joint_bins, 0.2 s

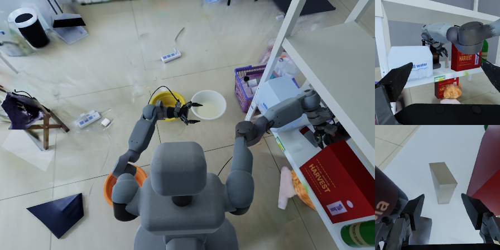R joints 13 73 102 55 -19 -18 84, 302 -774 503, -55 -45 -70, -63 77 -1, 61. L joints 23 -75 0 -70 -41 7 79, 482 -111 591, -20 -96 21, -98 20 0, 101. Camera -187 -20 1618, 50 -1 -86, -4 -100 -1

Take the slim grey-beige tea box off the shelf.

135 126 147 129 106 128 112 152 128 128 128 128 128 128 128 255
